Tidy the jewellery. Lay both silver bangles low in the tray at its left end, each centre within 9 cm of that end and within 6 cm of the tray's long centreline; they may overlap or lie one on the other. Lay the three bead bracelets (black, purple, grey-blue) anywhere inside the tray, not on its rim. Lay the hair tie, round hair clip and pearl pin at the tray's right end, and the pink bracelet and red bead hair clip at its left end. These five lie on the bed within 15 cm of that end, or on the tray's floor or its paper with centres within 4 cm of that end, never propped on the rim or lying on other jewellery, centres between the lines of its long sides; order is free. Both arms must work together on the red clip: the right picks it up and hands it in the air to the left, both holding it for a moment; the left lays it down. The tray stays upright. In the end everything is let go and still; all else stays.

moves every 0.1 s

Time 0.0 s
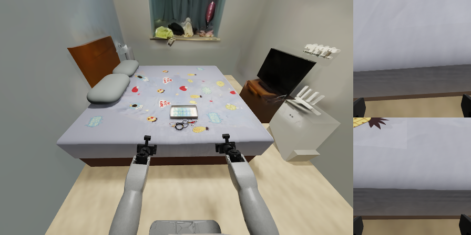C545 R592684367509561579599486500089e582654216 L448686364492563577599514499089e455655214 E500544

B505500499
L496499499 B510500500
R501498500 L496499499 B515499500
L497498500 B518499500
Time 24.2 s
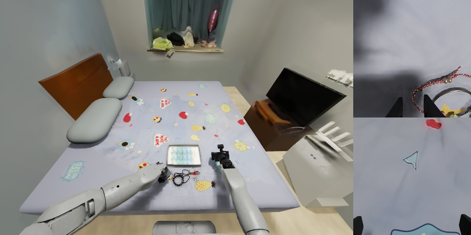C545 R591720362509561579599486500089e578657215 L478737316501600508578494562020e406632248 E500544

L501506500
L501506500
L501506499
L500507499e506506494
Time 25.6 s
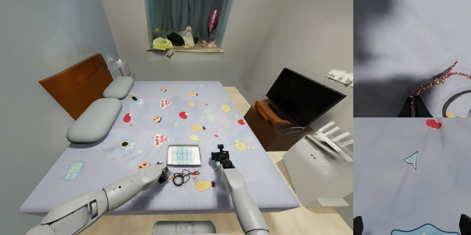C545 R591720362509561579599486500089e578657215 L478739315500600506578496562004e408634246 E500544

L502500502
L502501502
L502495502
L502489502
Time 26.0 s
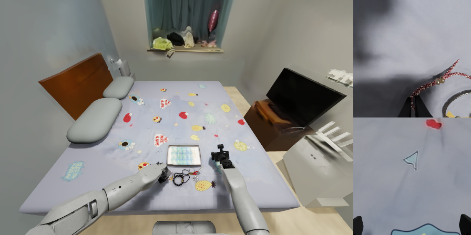C545 R591720362509561579599486500089e578657215 L478738315500600507578496562004e407633246 E500544

L501478503504500498496
L500469503505500498496
L495466502508500499496
L494467503511499499496
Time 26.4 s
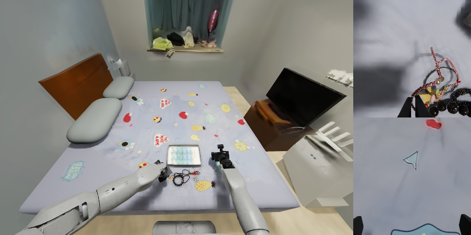C545 R591720362509561579599486500089e578656215 L480727317503599516578488561004e402630244 E500544

L496468499512500499496
L498469498512500498496
L498468499511500498496
L497468499511500498496
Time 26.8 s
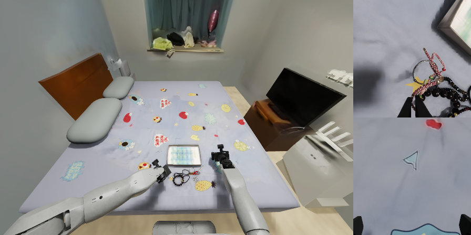C545 R591720362509561579599486500089e578656215 L480714316505594532578476558004e394626240 E500544

L497473500510500499496
L497478500508499499496
L499488500504499499496
L498495500e496495502
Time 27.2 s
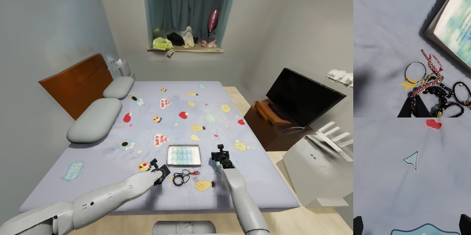C545 R591720362509561579599486500089e578656215 L479708316506591541577470556004e390623238 E500544

L499498500e497496504
L499497502
L499494506
L499493508
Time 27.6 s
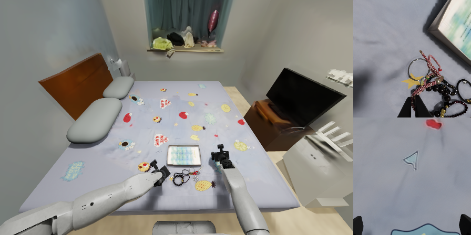C545 R591720362509561579599486500089e578656215 L479708315506591540578470556004e390622238 E500544

L499495505
L500498501
hold
hold
hold
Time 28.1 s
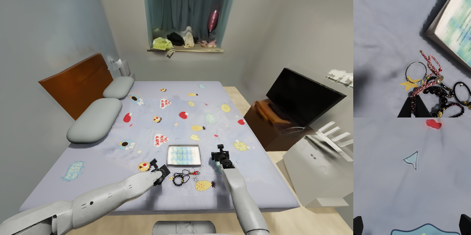C545 R591720362509561579599486500089e578657215 L479708316506591541577470556004e390622238 E500544

R496500497494501502460 L497500510499502501496
R491500494489502504460 L493500520498503502496
R486497492486503505460 L488499530498503503496
R483493494485504507468 L486497537498503504496
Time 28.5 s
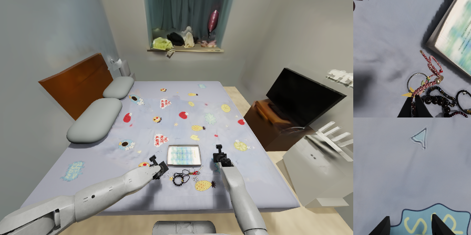C545 R587723358508575566599490499032e576657216 L475708323505592538580474553004e390621242 E500544

R483493494484504507483 L489497538498504503496
R484494494483504506495 L490498537498504503496
R484494494483505505500 L488498536498504503496
R487498487482505505500 L488498536497504503496e508493524
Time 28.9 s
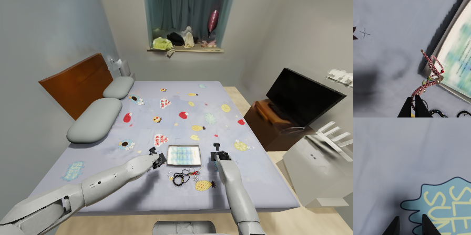C545 R582722354506588547600495495021e570656221 L471708335504594534584479549004e393620249 E500544

R488494498491503504500e593487518 L493498523498502502496e505493517
R494499489485503503500e611480526 L493496525499503502496
R506501481477506502500e612473539 L492500527498505503496
R501503475471507503500e605467550 L488501533497504504496
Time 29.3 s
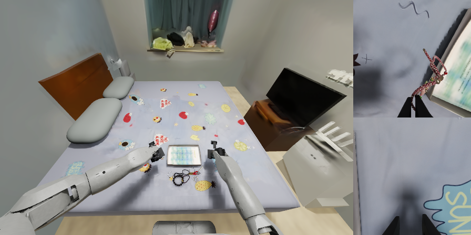C545 R575719356502591541600502491021e586654227 L466708347501595530588485545004e396617257 E500544

R492502472466507504500e594461561 L488498537498504503496
R489503467461508504500e578450567 L490497537498504502496
R489505462457509504500e618401611 L489498536497504503496
R486504456462512502500e616394613 L489500534496505504496
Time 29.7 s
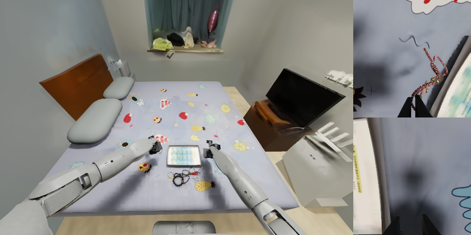C545 R557716355495596529599508490021e592646238 L455707364500597526592490539004e395614269 E500544

R493506450466518500500e610394611 L490503534497506503496
R502511439468524497500e600395604 L494516525499503502496
R507517427469529495500e590398595 L494528515
R522520428470528493500e579408580 L498522503
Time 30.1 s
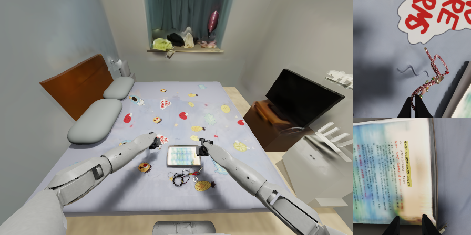C545 R541713356488597523598515489021e603636253 L452713374499597525593492536004e403614275 E500544

R536522430471527491500e569418566 L501511496e507507498
R547520437474525490500e559428553 L504502496e503504497
R553516448478522489500e550439542 L501503496
R540512452483523490500e539445537 L498520493
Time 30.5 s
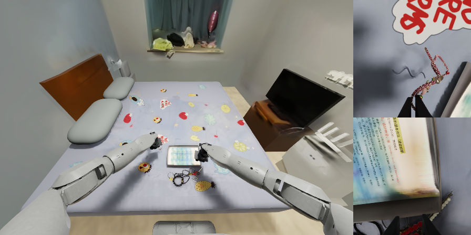C545 R542719344493599509596509475021e612625263 L453714375500597526593491535004e405616276 E500544

R521505458488523492500e527454534 L496534493
R500500464493522495500e509465522 L489541491
R483496469496520497500e494476509 L491540488
R470490479499513500500 L491530489
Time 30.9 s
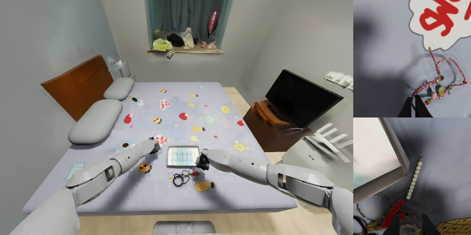C544 R548725333501600502588500452021e622619273 L452733373498597525592492538004e420621274 E500544

R462491480500510502500 L492520492
R463495476499510501500 L497508495499500500514e524493499
R467496475499510501500 L502500496499500500514e523491499
R468497476500511501500e480499487 L506500492498500499511e521488500
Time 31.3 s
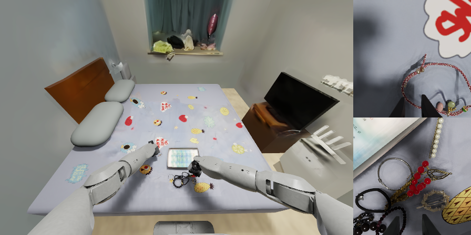C544 R535726325500600502579502438021e613621268 L451738375499597526593492536016e429619277 E500544

R468499477500512501500 L505502493
R468503477502507502500 L501492493501500501500
R471507480504501504500 L503483495504500500500
R482506488503500503500e490516477 L495489495503500500500
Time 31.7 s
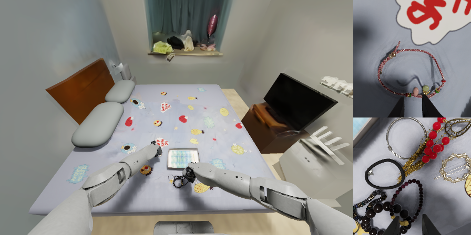C544 R522737320497600507574507433021e605633265 L453743374500596529593489535017e425626275 E500544

R493507492e491516477 L487491495502499502500
R496509491500501501500 L491488497503499502500
R496510491 L500487498504500499500
R496505497 L497490498503500500500
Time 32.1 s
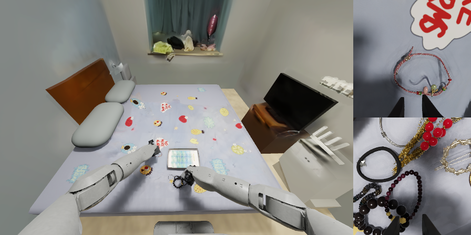C544 R520740316496600507573508432021e603638259 L450737374498594533593489536017e417625272 E500544

R498502501e494507489 L496496497
R499502501e494508487 L497498497501500500500
R499506496 L497497498502500500500
R499509492 L497496497
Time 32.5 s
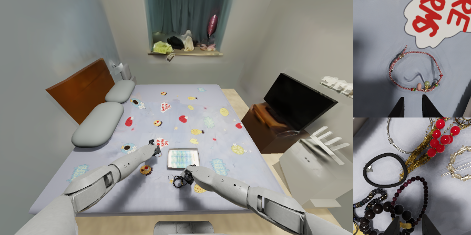C544 R520741318496600508573508432021e601639257 L451734374499593536593488535017e415624271 E500544

R499507495 L495496498501499501500
R499504499 L495496498502499501500
R499502500e496504491 L497498498
Re496504492 L497502497
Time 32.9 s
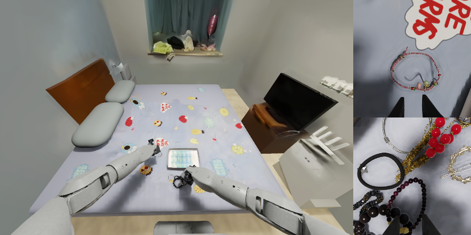C544 R520743318496600508574508433021e600640256 L451732374498593538593487535017e412623270 E500544

R498501496 L497504498
R499502495 L497504498
R500500498 L497504498
L498504498
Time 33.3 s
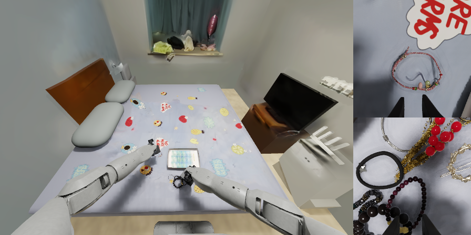C544 R519743318496600508573509433021e599641255 L450732373498593538593488535017e412623270 E500544

L498503499
hold
hold
hold
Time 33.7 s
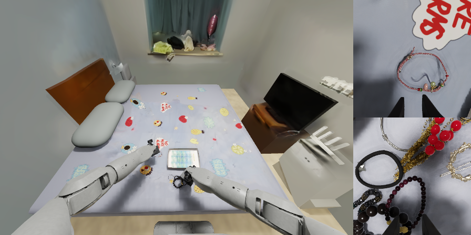C544 R519743317496600508574508433021e599641254 L448733373497593537593489536017e412624270 E500544

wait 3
R501501498
R503503497
R504504496501499500500
R504504496
R505504496
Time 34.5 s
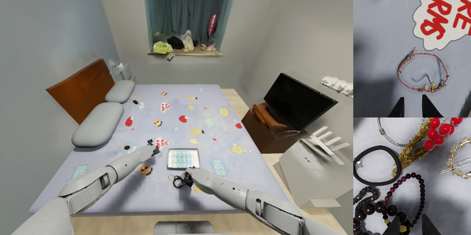C544 R519744316495600508573510433021e599642253 L448733373497593537593489536017e412624270 E500544

R506504496e501502491
R505506498e498503492
R502508497
R501507500
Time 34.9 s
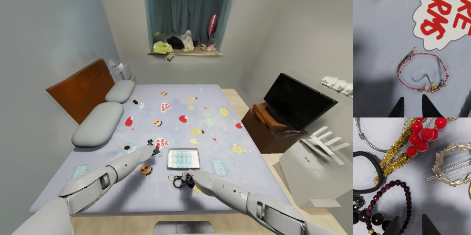C544 R522748314496600508573508433021e599643251 L448733373497593537593489536017e412624270 E500544

R499505501
R497505502
R498505502
R500505501
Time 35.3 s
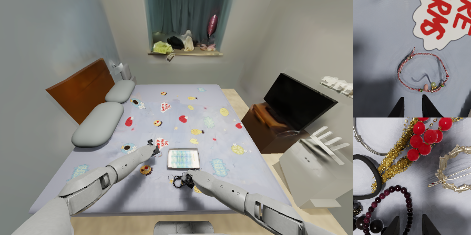C544 R522750315495600508573509433021e598643251 L448733373497593537593489536017e412624270 E500544

R500506501
R499505501e493503495
R498505501e492504494
R497507498
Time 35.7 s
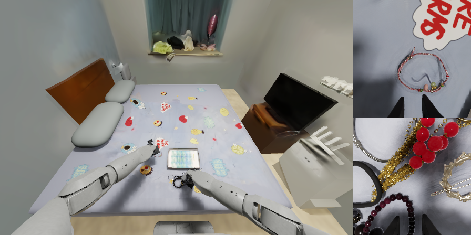C544 R521752316496600509574509433021e596644250 L448733373497593537593489536017e412624270 E500544

R498506498
R499506500
R500500500500500500500
R500500500
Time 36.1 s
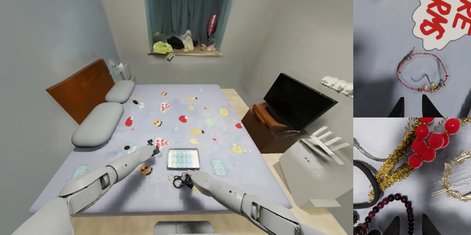C544 R521753315496600507574508433021e594644250 L448733373497593537593489536017e412624270 E500544

R501500499
hold
R499502500
R499504500
R499503500500500500479
R501503500500500500479
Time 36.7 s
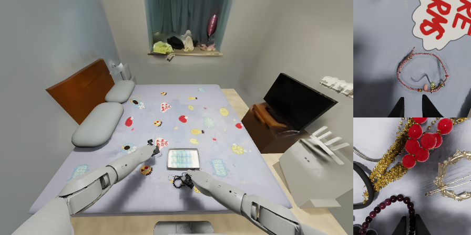C544 R522753315498600506574506433007e594644250 L448733373497593537593489536017e412624270 E500544

R498502503502500501492
R499502501
R499502501
R499502501
R499496501
R499490501
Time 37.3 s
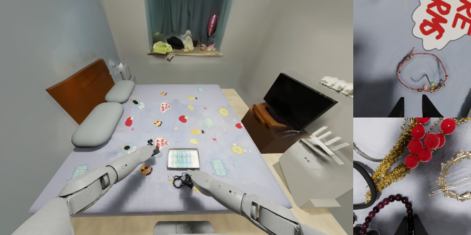C544 R521752315497600507573507432005e595644250 L448733373497593537593489536017e412624270 E500544

R500479501505500503496
R501469501508500504496
R506467500511500504496
R508468501513500504496
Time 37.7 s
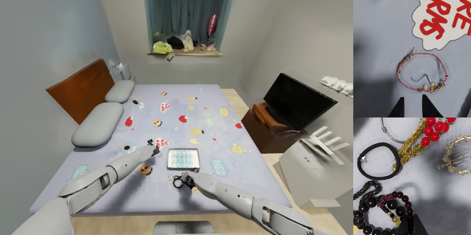C544 R519740315490598518573520434005e604643246 L448733373497593537593489536017e412624270 E500544

R506467501514500505496
R505466500514500506496
R504472499511500505496
R505478499509500503496
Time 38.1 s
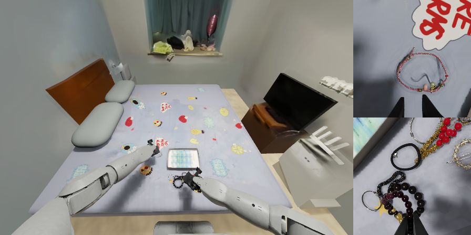C544 R520728315482592535571536439005e614640241 L448733373497593537593489536017e412624270 E500544

R504487501505500501496
R503495501
R501498502
R501498503
R501498503
R501498502
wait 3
R503499510500496498496
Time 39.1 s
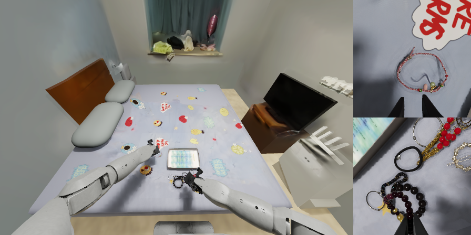C544 R520727315482591537571538441005e616639240 L448733373497593537593489536017e412624270 E500544

R506499520500492495496
R508497533501488493496
R510496541501486492496
R510495542501486492496
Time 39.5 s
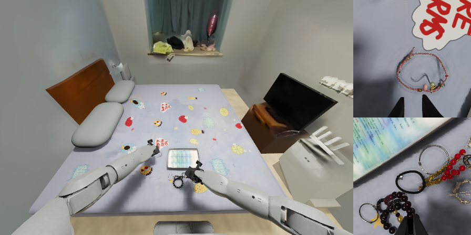C544 R525727326485593534583530454005e616636249 L448733373497593537593489536017e412624270 E500544

R507495540501486493496
R505497537500486493496
R506498536499485493496e492486534
R507497536499485493496e491485534
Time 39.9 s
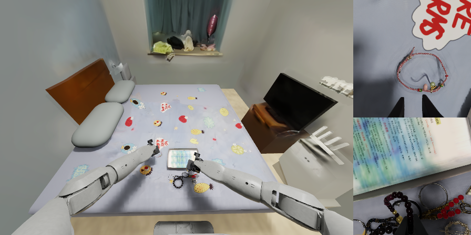C544 R529727339488595530594520473005e613632261 L448733373497593537593489536017e412624270 E500544

R507494541500486493496
R507494542500486493496
R506495540500485494496
R505497536499485494496
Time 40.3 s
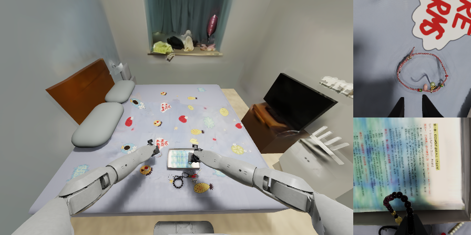C544 R533726355492596527599511493005e608627273 L448733373497593537593489536017e412624270 E500544

R506498536499485493496
R505506532499487494496
R503511529499489496496
R501522517499494498496 L506499492499500500513
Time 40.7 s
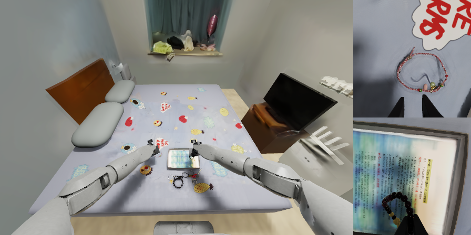C544 R536729367494597525599503510005e600623281 L449733373497593537593489536020e412624269 E500544

R500531507 L511499485497500499513
R501538499 L518501476495500499507
R502539497 L520502471494500499500
R503532499 L521502470494500499500
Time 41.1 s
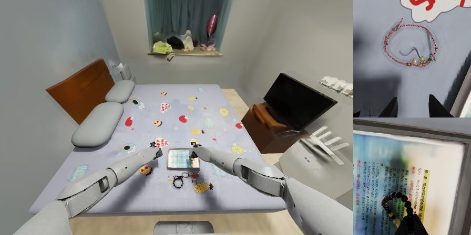C544 R538743369494597524599503511005e590626282 L457733364499595532593489536029e411625267 E500544

R502524502e471509497 L519501470495500500500
R499512501500500500514e482506497 L519501471495500500500
R496504498500501500514 L520501471495500499500
R495501497499500500511 L520501471494499499500
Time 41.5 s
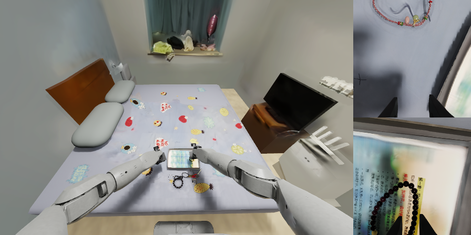C544 R539748369495597525599502511016e584628282 L465734353499597524593492537029e410627264 E500544

R499501498 L519501471494499499500
R498488499502496499500 L520500471495500499500
R497477499504492498500 L521500471495500499500
R501468499505487497500 L520501470494500499500
